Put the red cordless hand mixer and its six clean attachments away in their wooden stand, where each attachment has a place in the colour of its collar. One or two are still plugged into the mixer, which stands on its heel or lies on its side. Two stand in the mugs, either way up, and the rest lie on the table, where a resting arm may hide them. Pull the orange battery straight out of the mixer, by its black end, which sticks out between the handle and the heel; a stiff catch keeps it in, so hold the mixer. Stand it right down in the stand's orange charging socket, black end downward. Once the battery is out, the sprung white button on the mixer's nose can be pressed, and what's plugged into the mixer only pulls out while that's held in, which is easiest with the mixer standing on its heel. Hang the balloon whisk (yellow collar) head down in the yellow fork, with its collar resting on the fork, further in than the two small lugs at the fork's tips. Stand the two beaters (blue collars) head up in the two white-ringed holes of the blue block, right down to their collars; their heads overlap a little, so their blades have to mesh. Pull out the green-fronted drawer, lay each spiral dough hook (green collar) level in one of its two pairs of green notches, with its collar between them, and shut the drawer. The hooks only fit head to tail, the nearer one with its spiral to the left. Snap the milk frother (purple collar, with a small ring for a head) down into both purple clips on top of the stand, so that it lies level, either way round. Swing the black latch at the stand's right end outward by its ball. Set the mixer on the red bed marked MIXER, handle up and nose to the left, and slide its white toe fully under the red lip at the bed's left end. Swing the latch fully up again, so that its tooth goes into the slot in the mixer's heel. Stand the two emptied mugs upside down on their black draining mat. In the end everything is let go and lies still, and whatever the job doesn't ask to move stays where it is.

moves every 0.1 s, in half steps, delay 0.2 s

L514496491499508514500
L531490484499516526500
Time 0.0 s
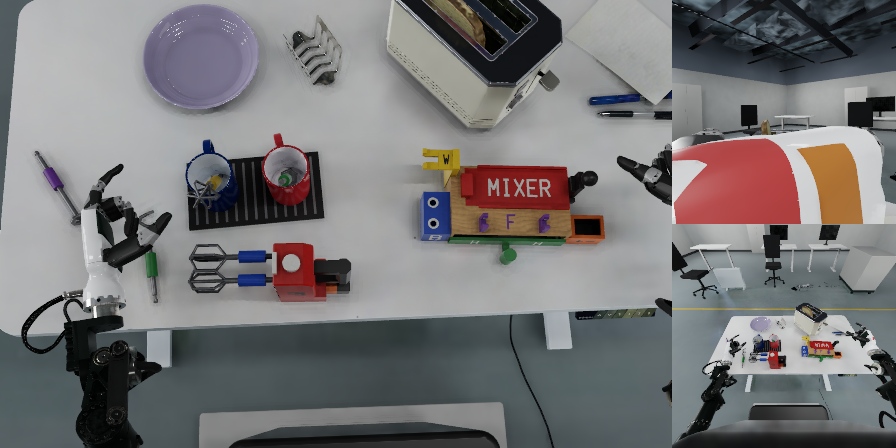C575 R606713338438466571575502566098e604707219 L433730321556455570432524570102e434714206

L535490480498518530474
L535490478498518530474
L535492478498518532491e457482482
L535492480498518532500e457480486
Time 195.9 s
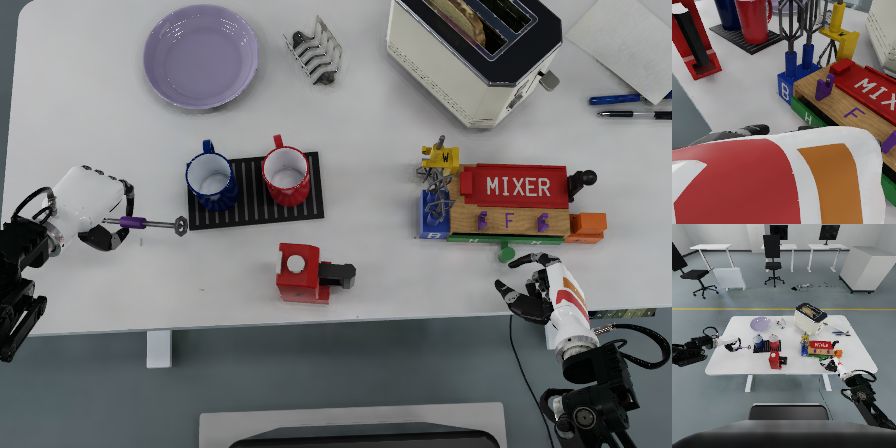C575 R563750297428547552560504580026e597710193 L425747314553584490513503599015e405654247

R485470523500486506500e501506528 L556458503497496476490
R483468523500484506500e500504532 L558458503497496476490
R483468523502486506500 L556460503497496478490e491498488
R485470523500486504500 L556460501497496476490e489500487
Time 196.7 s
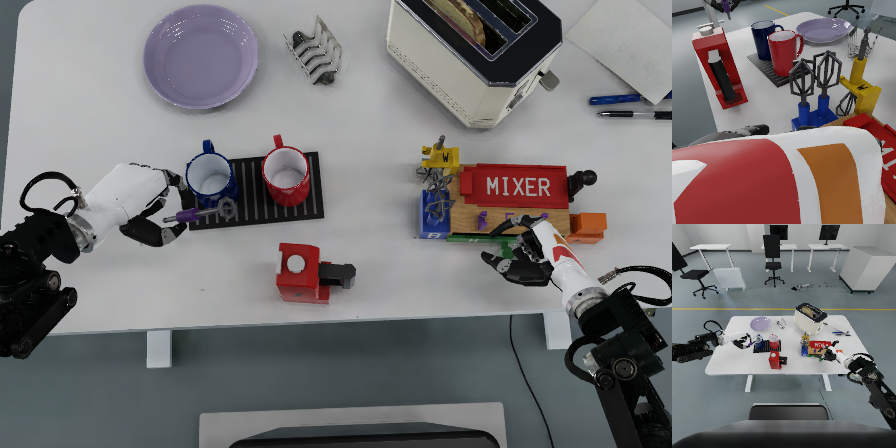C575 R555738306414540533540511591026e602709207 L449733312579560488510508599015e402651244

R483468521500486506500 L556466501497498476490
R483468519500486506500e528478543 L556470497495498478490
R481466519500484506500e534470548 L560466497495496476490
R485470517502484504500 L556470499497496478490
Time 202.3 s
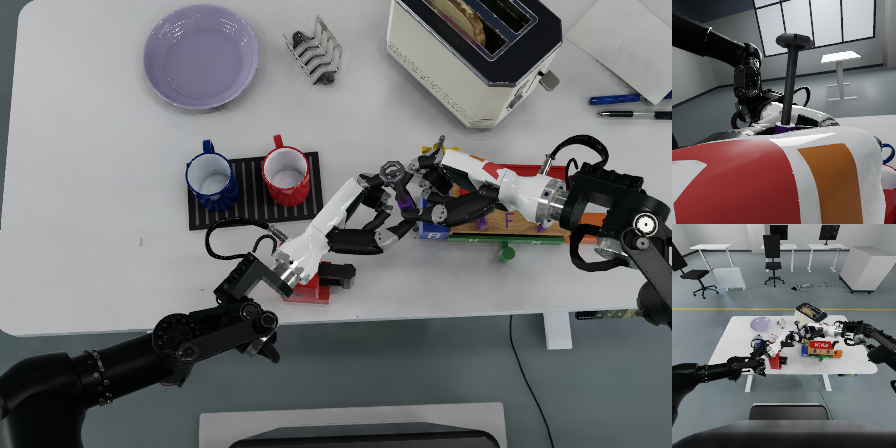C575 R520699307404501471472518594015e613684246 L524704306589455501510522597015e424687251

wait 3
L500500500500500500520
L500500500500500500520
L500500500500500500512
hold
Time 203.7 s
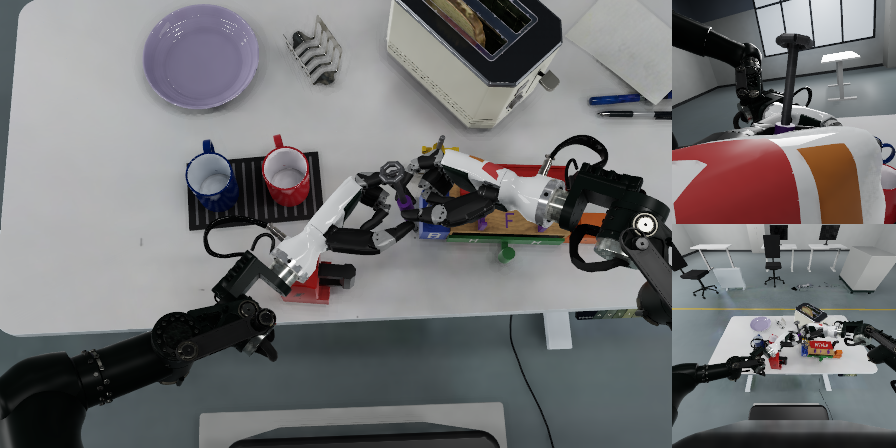C575 R520699307404501471472518594015e613684246 L522706307589455501510522597025e424687250

L492512504
L492512504
L490514503
L492512504
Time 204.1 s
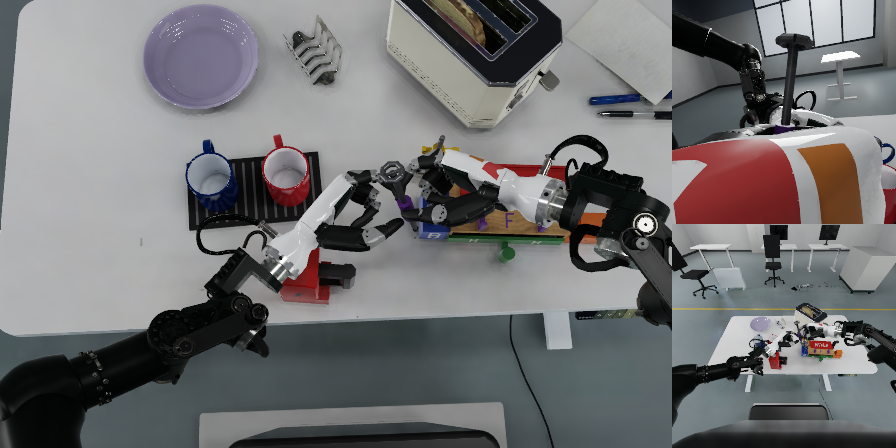C575 R520699307404501471472518594015e613684246 L520708308589455501510522597025e424688250

L492512504
L492512504e499514488
L494508502e499514488
L496506500
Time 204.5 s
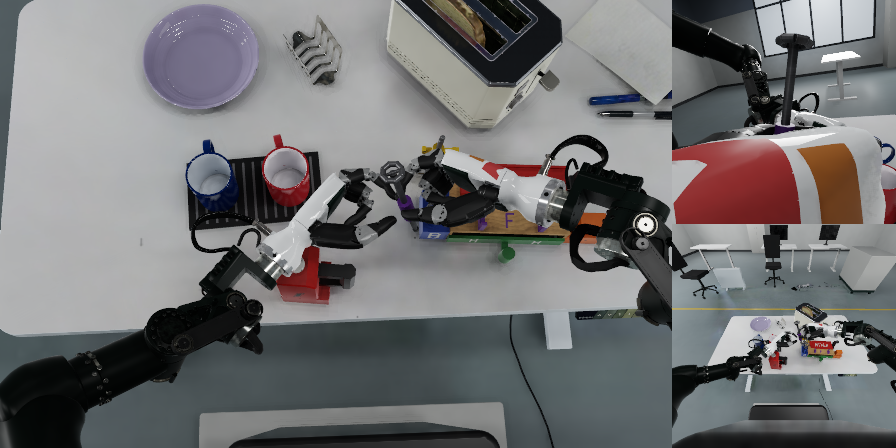C575 R520699307404501471472518594015e613684246 L518710310589455501510522597025e424688249

hold
hold
hold
hold
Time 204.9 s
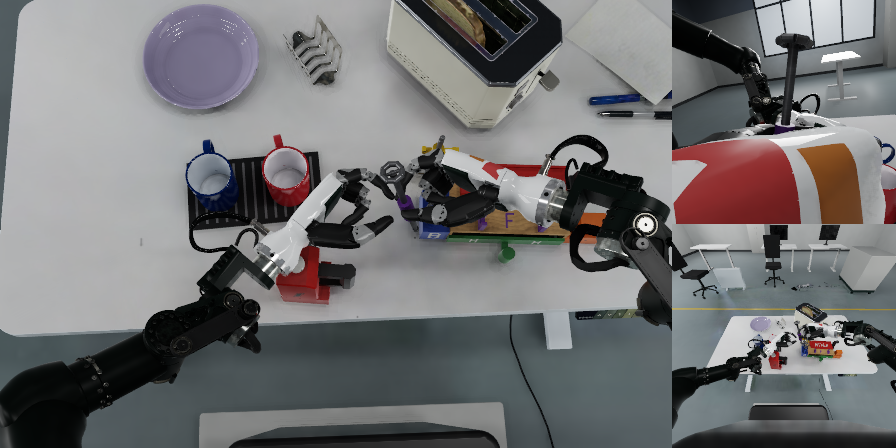C575 R520699307404501471472518594015e613684246 L517711310589455501510522597025e423689248

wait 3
R528512503506498492490 L490504499504502508540
R556524507511496483490 L480508499505504516540
R569530514513496481490 L474510501507502520531
R542516508509496488490 L486504499505502512516
R542516508507498488490 L486502495505502514508
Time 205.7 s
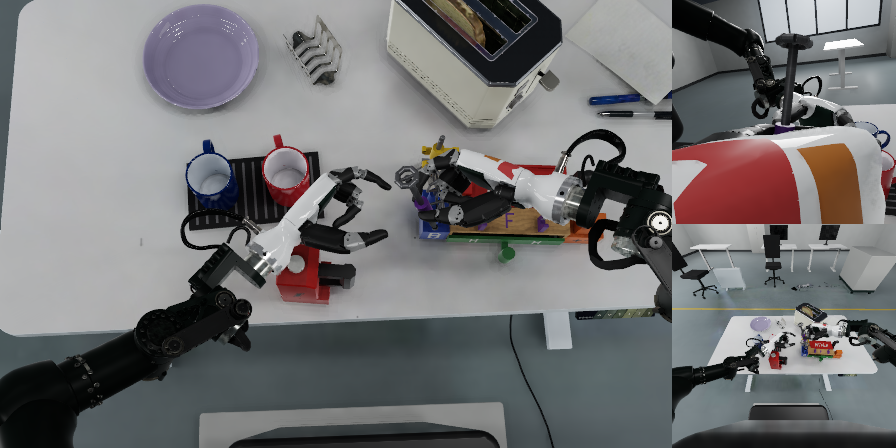C575 R528702308406511469470514594014e615682245 L515713310592462499510520597064e421687248

R556524509511496483490 L482502491507504522500
R566530511513498479490 L480498493509504524500
R564528509515498479490 L480498491509504524500
R566530509513498479490 L478500491509504526500
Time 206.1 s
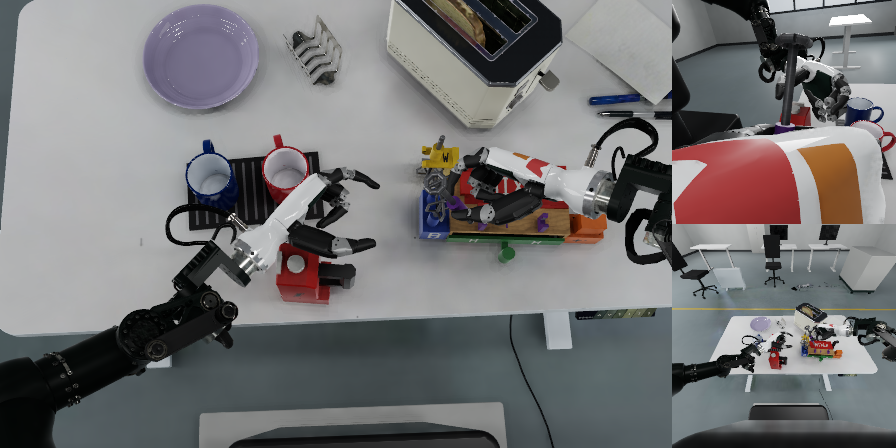C575 R538707310409524467469510594014e618679244 L511713309597475496509517598072e417682249

R560530509511498481490 L480500493509504524500
R558532509513500479490 L480500493511504525500
R560536507515502475490e521472485 L476504491511504529500e478468495
R546528504511502481490e517474489 L480502493509502522500e482478493
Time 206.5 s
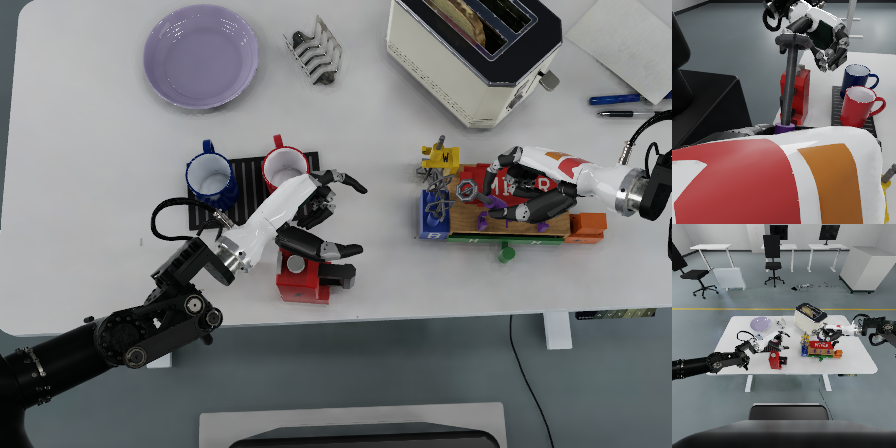C575 R552713312415544470468504595014e622675241 L506714307600496491509511599072e412673249

R546530506511502477490 L480500493509504524500
R550538511516504469490 L475504489512506533500
R546544508516508467490 L471506488514504535500
R538544506516508469490 L471510488512504537500
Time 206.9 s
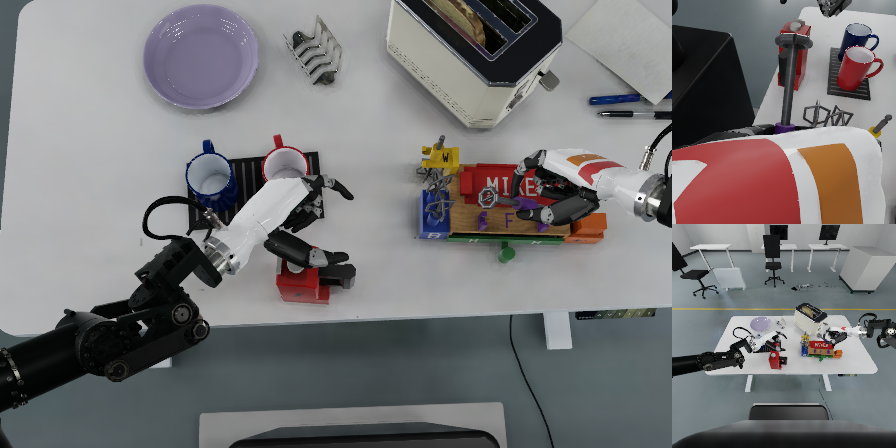C575 R561719314423559476470500595014e625672238 L502715305598515489510507599072e409668249

R528544503514510469490 L471512486512506537500
R522544503514512467490 L471512486514506535500e490474495
R510542503512512469490 L471518486514506537500e492480496
R498542502510514470490 L471518488512504535500
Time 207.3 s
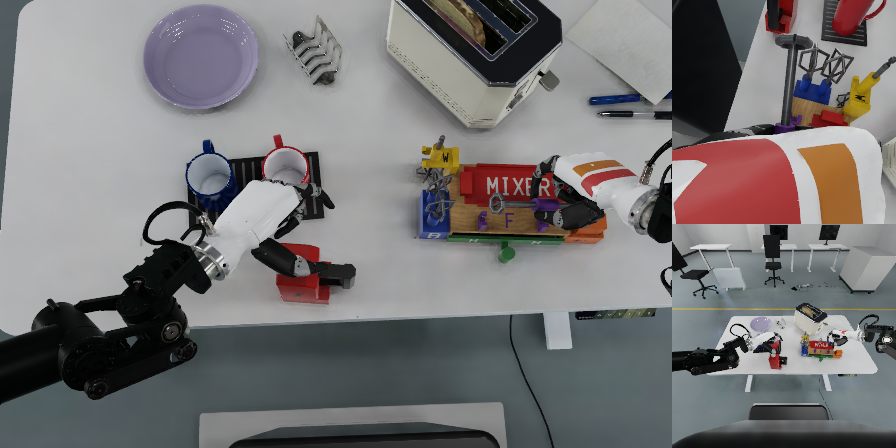C575 R570728316439579490477495597014e626672236 L496718302590542489513500599072e407659249

R492542504510516470490 L471518488512504535500
R486542503508516470490 L471522486512506537500
R478534505507508478490 L473522487512506535500
R482520501505508486490 L486512491507502518500
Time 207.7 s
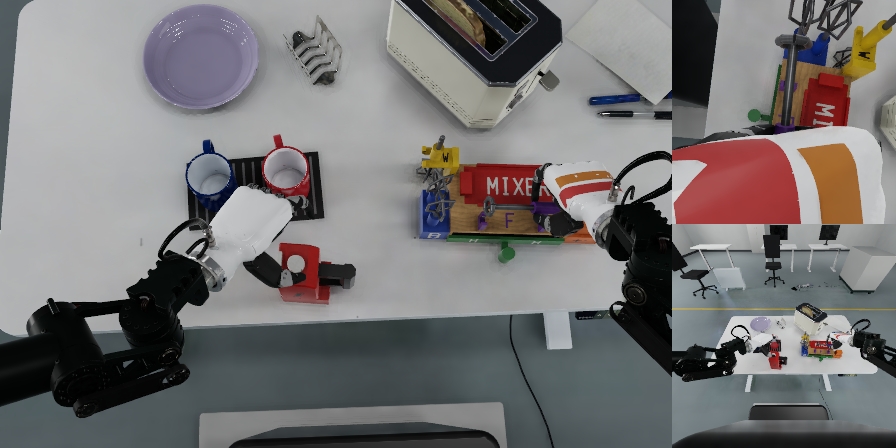C575 R571736317460592503488492599014e622678237 L489723300575565491517494598073e407656249

R494524498501518482490e327716429 L488512491505502516500
R509538484497528488490e349664438 L488512493505502518500
R515552475490526493490e402588455 L490510491503504514500
R493540484494510502490 L490508493505504512500
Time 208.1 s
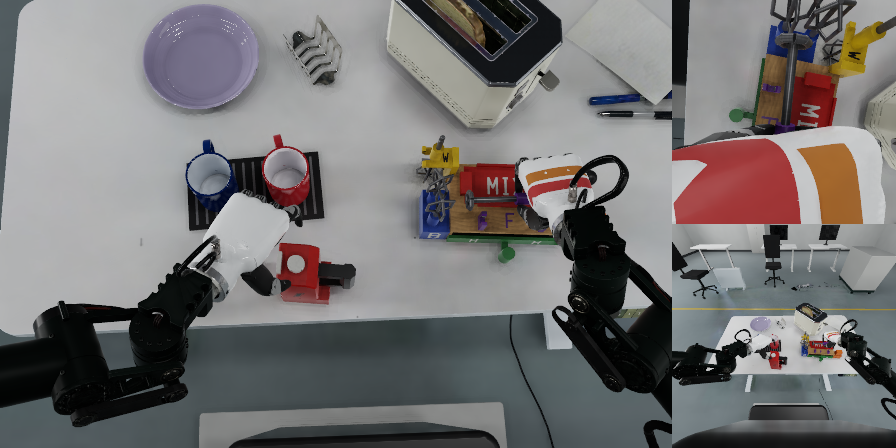C575 R568738321474596511489486598014e607698236 L485726299563578494520491598073e408654250

R496522498 L490508495503502512500
R498520498500502498490 L494508496501502510500
R498518498 L494506496504502508500
R496518498500502498490 L494506496504500508500
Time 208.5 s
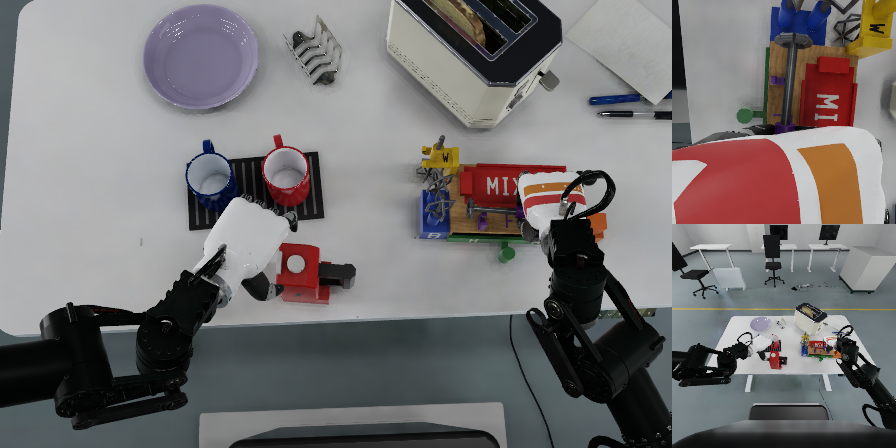C575 R568744318476597510497489599014e596708231 L483728298555583495523491597073e409653251

R498518498498502496490 L494506496504500508500
R498514498 L496504496502500506500
R496506500 L496502496
Le491516489
